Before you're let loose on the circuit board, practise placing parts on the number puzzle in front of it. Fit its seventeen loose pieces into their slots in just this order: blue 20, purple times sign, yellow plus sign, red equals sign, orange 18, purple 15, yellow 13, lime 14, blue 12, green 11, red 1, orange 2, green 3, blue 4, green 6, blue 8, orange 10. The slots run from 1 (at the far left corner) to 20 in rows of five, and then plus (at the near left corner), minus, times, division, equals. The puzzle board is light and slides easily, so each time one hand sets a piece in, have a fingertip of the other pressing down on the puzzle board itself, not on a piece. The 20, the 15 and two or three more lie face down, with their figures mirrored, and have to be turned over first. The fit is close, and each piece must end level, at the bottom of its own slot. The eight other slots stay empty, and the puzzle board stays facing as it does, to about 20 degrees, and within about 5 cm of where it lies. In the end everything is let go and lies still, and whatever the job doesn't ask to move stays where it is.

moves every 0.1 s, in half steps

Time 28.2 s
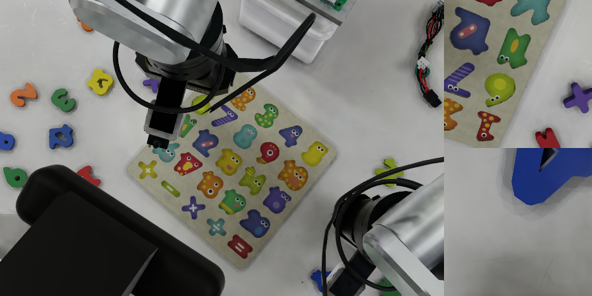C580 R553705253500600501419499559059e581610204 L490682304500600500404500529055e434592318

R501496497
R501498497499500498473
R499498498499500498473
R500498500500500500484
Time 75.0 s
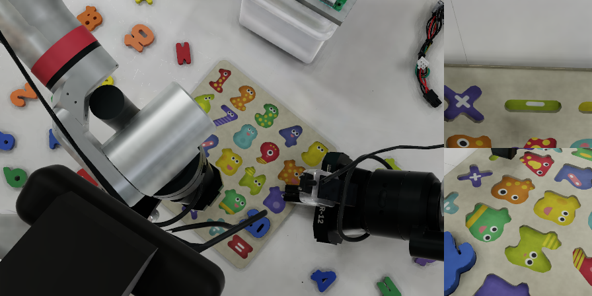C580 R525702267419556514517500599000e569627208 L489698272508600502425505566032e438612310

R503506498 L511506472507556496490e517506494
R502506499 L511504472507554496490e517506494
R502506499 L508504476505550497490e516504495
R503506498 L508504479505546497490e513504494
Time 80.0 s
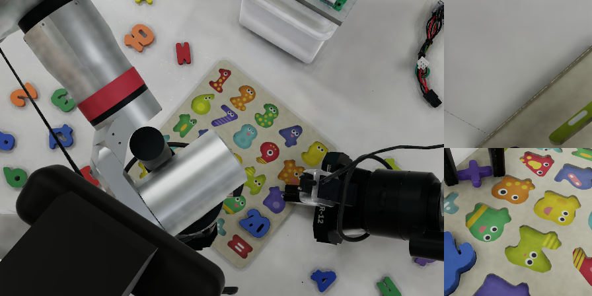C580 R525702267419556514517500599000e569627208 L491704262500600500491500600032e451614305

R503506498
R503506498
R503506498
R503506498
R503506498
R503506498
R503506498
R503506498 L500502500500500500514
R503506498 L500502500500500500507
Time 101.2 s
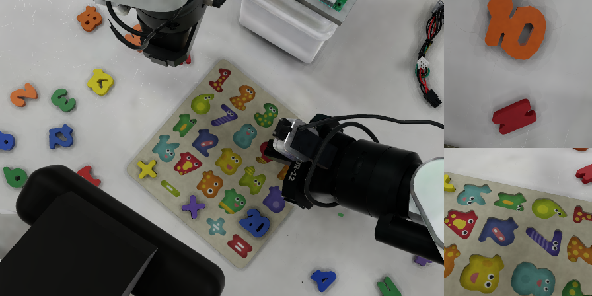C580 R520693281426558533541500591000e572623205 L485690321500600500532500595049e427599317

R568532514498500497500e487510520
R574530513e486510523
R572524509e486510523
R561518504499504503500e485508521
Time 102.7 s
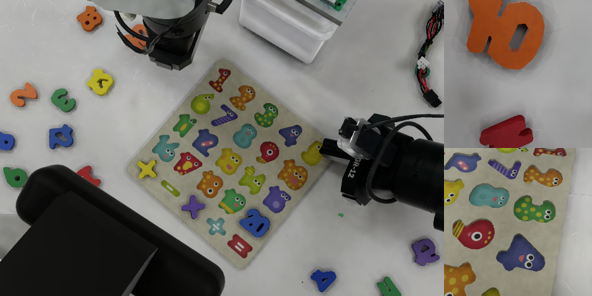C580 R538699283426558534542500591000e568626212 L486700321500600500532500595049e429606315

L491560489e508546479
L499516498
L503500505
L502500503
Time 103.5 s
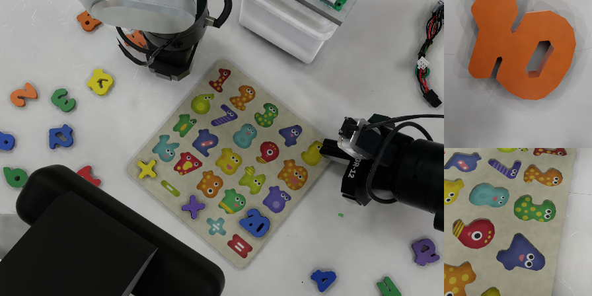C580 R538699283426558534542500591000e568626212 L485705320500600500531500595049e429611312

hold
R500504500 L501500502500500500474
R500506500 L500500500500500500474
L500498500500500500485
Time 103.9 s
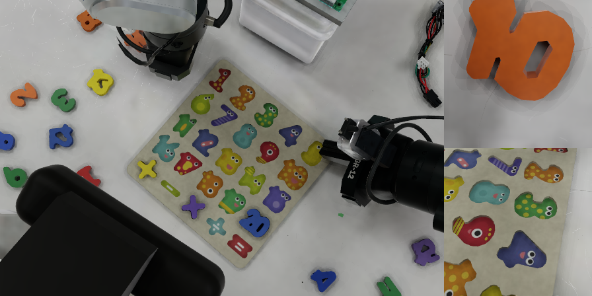C580 R539700283426558534542501591000e568627212 L485705321500600500532500595035e429611312

R498502501 L500498500500500500490
R499504503 L500500500500500500490
L500500500500500500490
R499502503
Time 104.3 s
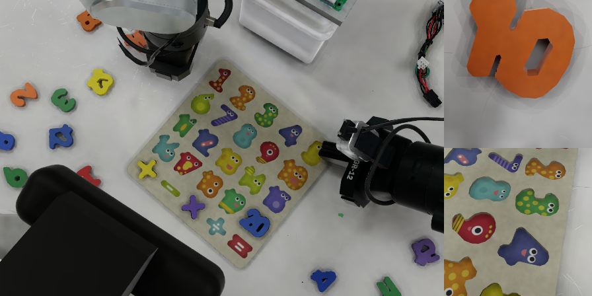C580 R538701282426558534542501591000e567627212 L485705320500600500532500595035e429611312

R499502503
hold
R500502504
R500502504
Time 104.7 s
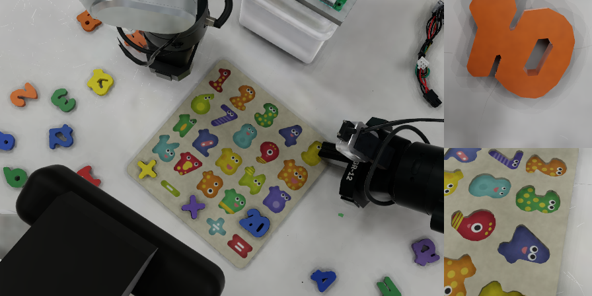C580 R538702282426558534542501591000e566627213 L485705320500600500532500595035e429611312

R500500504
R501502502
R503504501
R503506501
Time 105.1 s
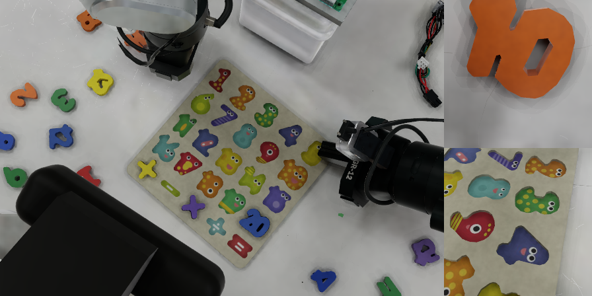C580 R538702283425558534542501591000e566628214 L485705320500600500532500595035e429611312

R503504501
R503504501
R503504501
R503504501
R503504501
R504504500
R504504500
R503504501
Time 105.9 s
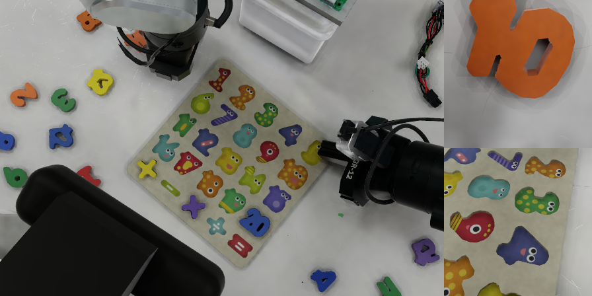C580 R538702283425557534542501591000e566628214 L485705320500600500532500595035e429611312

R503504501
R504504500 L500488500
R504504500 L500476500
R504504500 L508446476499484498490
R503504501 L516422447498468497490
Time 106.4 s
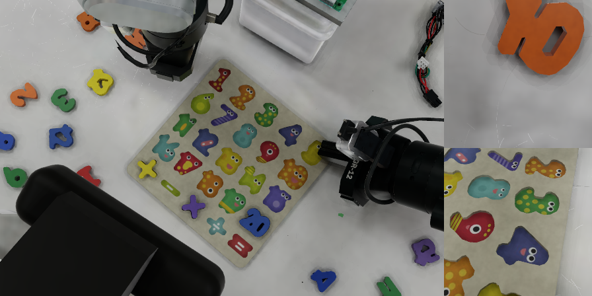C580 R538702283425557534541501591000e566628214 L486697317500600500523500597035e428608314

R503504501 L522412437500466496490
R504504500 L519412441501466494490
R504504500 L513448468501482497490
R503504501 L506484494e506482506
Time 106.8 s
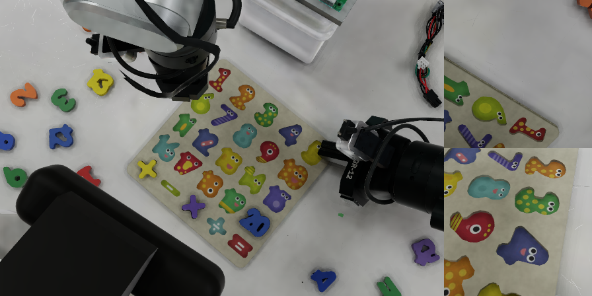C580 R538702283425557534541501591000e566628214 L490684308503600500505500600035e426603316

R503504501 Le505488504
R504504500
R504504500 L496502498
R503504501 L496502498
R503504501 L496502498
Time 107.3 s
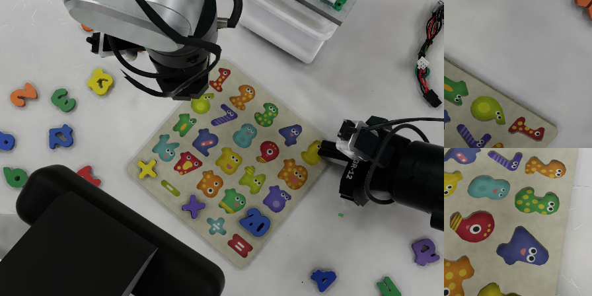C580 R538702283425557534541501591000e566628214 L490684308503600500505500600035e427602316

R504504500
R504504500 L500502496e500500500
R503504501 L506506487500498500490e508504497
R503504501 L515512474500494500490e517508497
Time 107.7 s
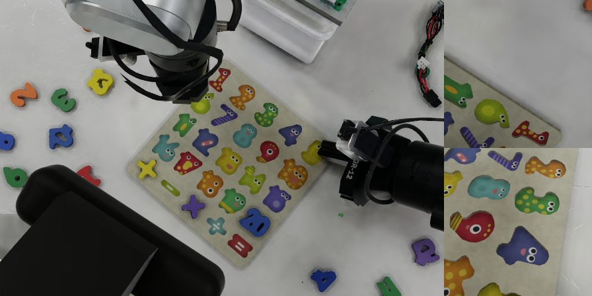C580 R538702283425557534541501591000e566628214 L490685306502600499502501600035e428603316

R504504500 L524516463499492498490e527512495
R504504500 L531518455501490497490e535514492
R503504501 L533520447503488498490e540516489
R503504501 L536522437501486497490e548518486
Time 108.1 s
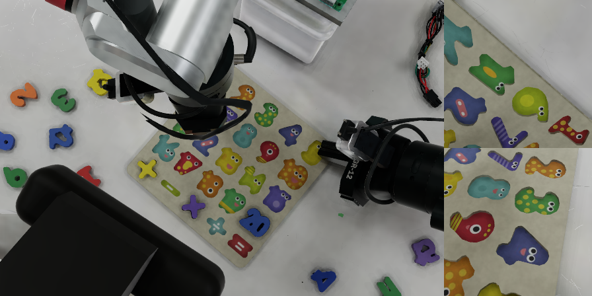C580 R538702283425557534541501591000e566628214 L495689296503600499492501600035e435606314

R504504500 L537524427501486497490e552518481
R504504500 L536524426502486496490e556518479
R504504500 L534522419502486496490e556518477
R504504500 L532520419501486494490e557516474
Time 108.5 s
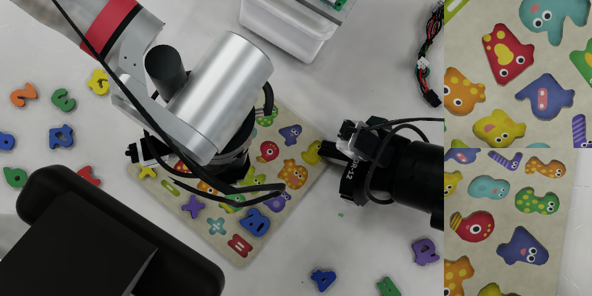C580 R538702283425557534541501591000e566628214 L502694280504600500478501598035e446609310

R503504501 L530520415503486493490e556514469
R503504501 L526518417503486493490e555514468
R504504500 L523514417500488493490e553512467
R504504500 L519512424500488493490e548508467
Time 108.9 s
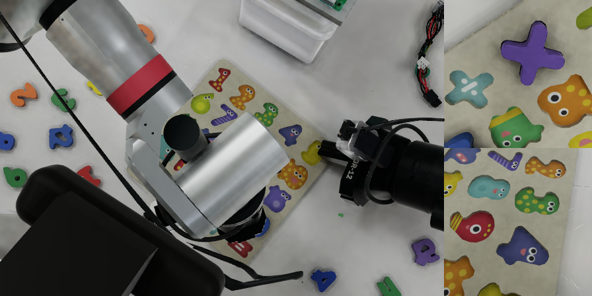C580 R538702283425557534541501591000e566628214 L506698263508600501466502594035e456612303

R504504500 L514512432502490492490e544506468
R503504501 L511510439502492492490e539506468
R503504501 L509506447501494494490e532504473
R504504500 L508504457500496496490e526502477
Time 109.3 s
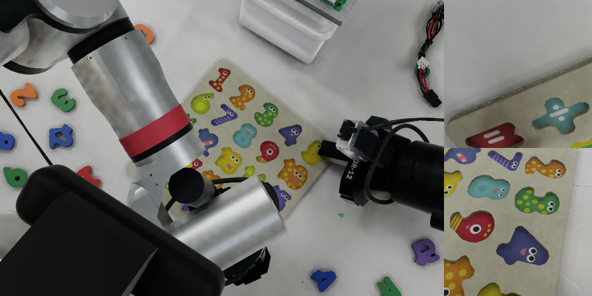C580 R538702283425557534541501591000e566628214 L508700251511599502459503591035e463613298

R504504500 L507504470500496496490e518502484
R504504500 L507502484e511500491
R503504501 L505500492e507500496
R503504501 L504498500
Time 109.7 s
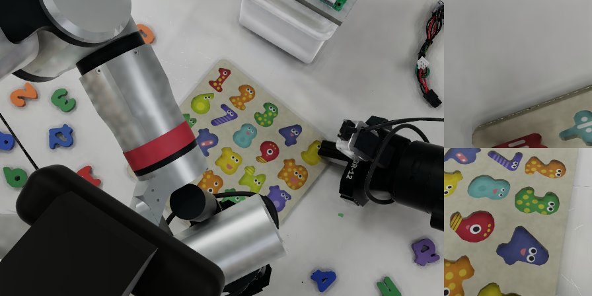C580 R538702283425557534541501591000e566628214 L508700248512599502457503590035e466614296

R504504500 L504498500
R504504500 L504498500
R504504500 L504498500
R503504501
R503504501
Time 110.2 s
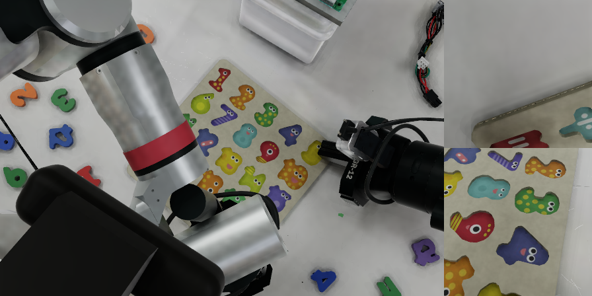C580 R538702283425557534542500591000e566628214 L508700248513599502458503591035e466613296

R503504498
R504504500
R502504499
R502504499 L500504500
R502504499 L500506500
R503504498 L499506503
R502504499 L498508501
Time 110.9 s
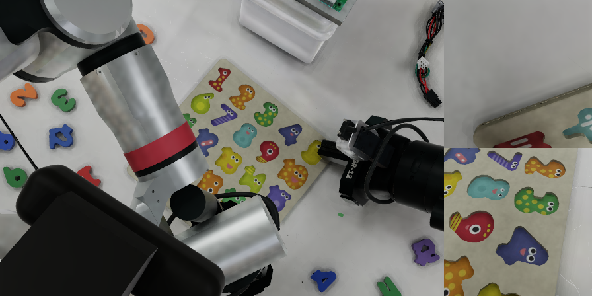C580 R538702283425557534542500591000e566628214 L509701248513599502458504591035e466614295

R502504499 L498508501
R502504499 L498508501
R502504499 L499508503
R503504498 L498508501
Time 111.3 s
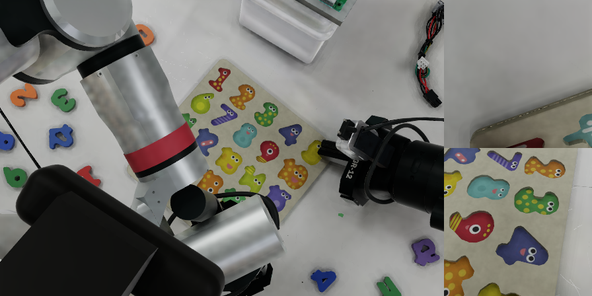C580 R538702283425557534542500591000e566628214 L509702248513599502458504591035e466614295

R503504498 L498506501
R503504498 L498506501
R502504499 L498508501e489514497
R502504499 L496506500e487514499
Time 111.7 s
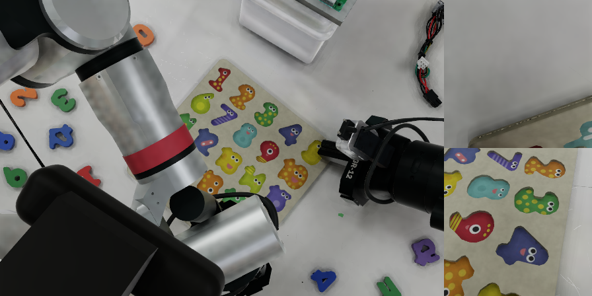C580 R538702283425557534542500591000e566628214 L508703248513599502458503591035e465616295

R503504498 L494502501
R503504498 L495500503
R503504498 L494500501
R502504499 L496502500499500503490
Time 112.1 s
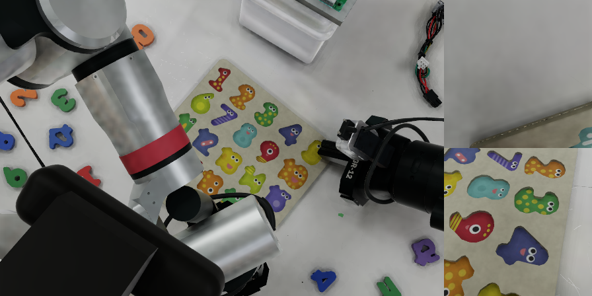C580 R538702283425557534542500591000e566628214 L508703248513599502458504591035e464616295

R502504499 L498502504499500506490
R503504498 L499502503498498508490
R503504498 L502500499498498508490
R503504498 L500500500498498508490
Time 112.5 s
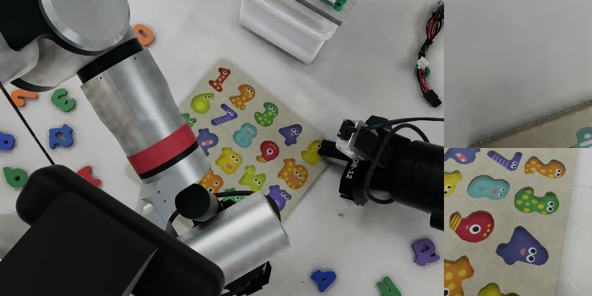C580 R538702283425557534542500591000e566628214 L507704248509600501458502591035e465616294

R502504499 L500500500499500510490
R502504499 L500500500499500510490
R503504498 L502500499498498508490
R503504498 L500500500498498508490
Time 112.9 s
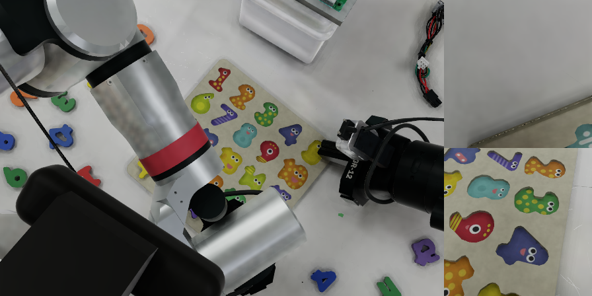C580 R538702283425557534542500591000e566628214 L508704248503600501458500591035e467616293

R503504498 L500500500498498508490
R502504499
R502504499 L500502500
R503504498
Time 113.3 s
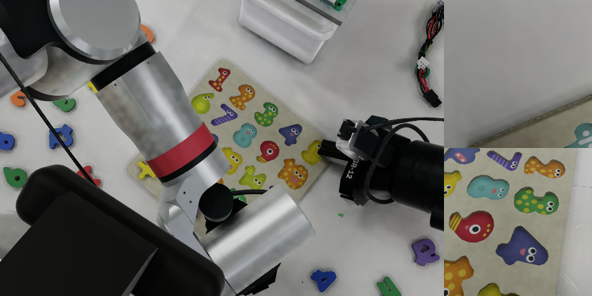C580 R538702283425557534542500591000e566628214 L508704248500600501458500591035e468616292

R503504498 Le507492500
R503504498 Le507492500
R503504498
R503504498
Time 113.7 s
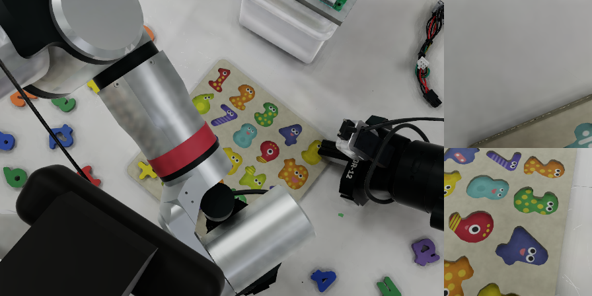C580 R538702283425557534542500591000e566628214 L508704248500600500458500591035e468615292

R503504498
R503504498
R503504498
R503504498
R503504498
R503504498 L500502500500500500514
R503504498 L500502500500500500506
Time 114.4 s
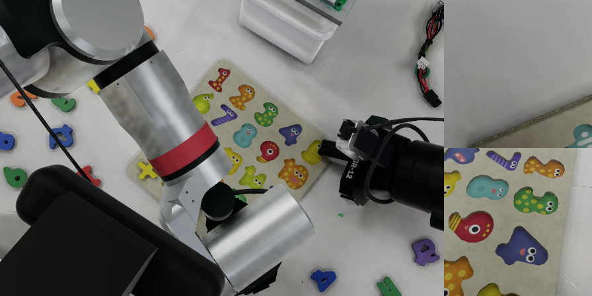C580 R538702283425557534542500591000e566628214 L508704249500600500458500591040e468615292

R503504498
R503504498
R503504498
R503504498
R503504498
R503504498
R503504498
R503504498 L500488500
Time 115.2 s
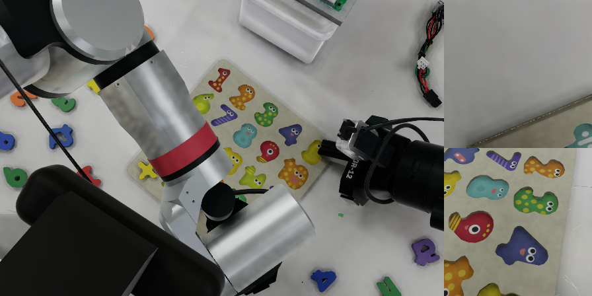C580 R538702283425557534542500591000e566628214 L508704248500600500458500591041e468614293

R503504498 L500474500
R503504498 L503442501500500500514
R503504498 L504418502499500498514
R503504498 L507444503501500497508
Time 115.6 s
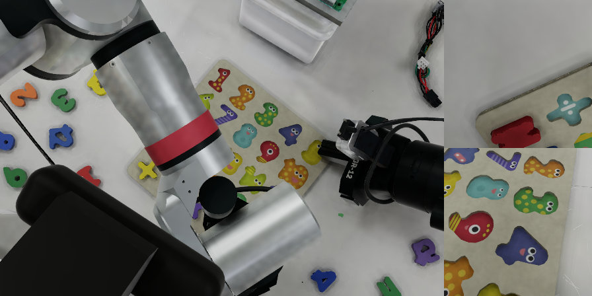C580 R538702283425557534542500591000e566628214 L507693248500600500458500591054e469609295

R503504498 L507482503e510476505
R503504498 Le510484501
R503504498
R503504498
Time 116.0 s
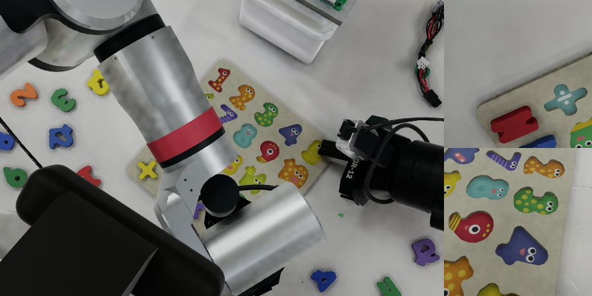C580 R538702283425557534542500591000e566628214 L508692249500600501458499591054e470607296

R503504498
R503504498
R503504498
R503504498 L501498502498496501500e498500504
R503504498 L502498511496484500500e488502510
R503504498 L502500525493468500500e474508519
R503504498 L497502537491452501500e460512527
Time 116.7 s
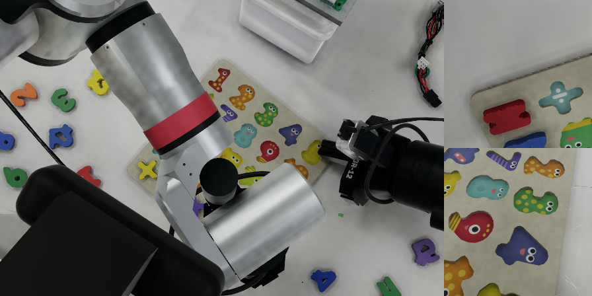C580 R538702283425557534542500591000e566628214 L508692252500600497443502582054e466608299

R503504498 L496504550489438502500e449514532
R503504498 L492504562488428503500e437516535
R503504498 L483506579487418506500e425516538
R503504498 L473510592487410506500e415516537
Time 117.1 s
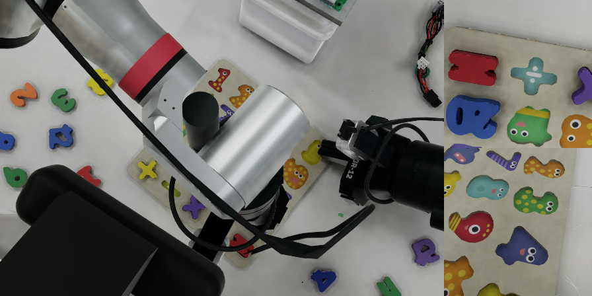C580 R538702283425557534542500591000e566628214 L506693266502599489409506540054e453610306

R503504498 L462512604490402506500e405512533
R503504498 L448512613492400510500e399508528
R503504498 L433512620493398511500e396504523
R503504498 L419512627495396510500e391496519
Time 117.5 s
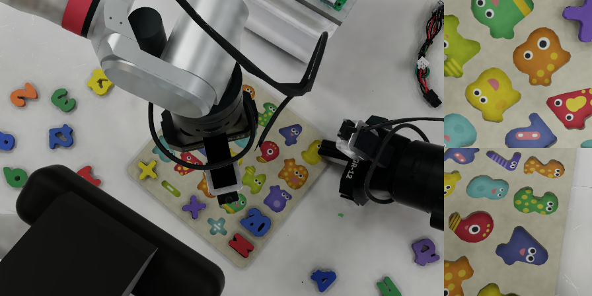C580 R538702283425557534542500591000e566628214 L496695289505599486406500467054e433611311

R503504498 L404510626497400511500e391490511
R503504498 L395506623500404512500e397484505
R503504498 L389500617503408512500e403478500
R503504498 L387494609505414511500e411472497
